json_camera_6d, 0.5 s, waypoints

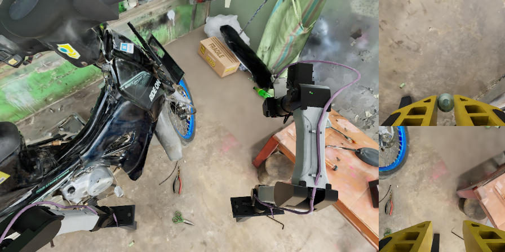R 301 -60 736, 0 5 100, 100 -10 0, 27. L -493 616 671, -14 59 79, -99 -12 -8, 15. Camera 908, -2 -52 -85
{"right": {"position": [0.301, -0.060, 0.736], "rotation": [-0.095, -0.994, 0.046, 0.995, -0.095, 0.001], "gripper": 0.027}, "left": {"position": [-0.493, 0.616, 0.671], "rotation": [-0.042, 0.797, -0.602, -0.990, -0.115, -0.084], "gripper": 0.015}}

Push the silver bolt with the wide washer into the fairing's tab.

{"right": {"position": [0.301, -0.060, 0.737], "rotation": [-0.095, -0.994, 0.048, 0.995, -0.095, 0.001], "gripper": 0.028}, "left": {"position": [-0.545, 0.497, 0.514], "rotation": [-0.207, 0.446, -0.871, -0.908, -0.419, 0.001], "gripper": 0.000}}
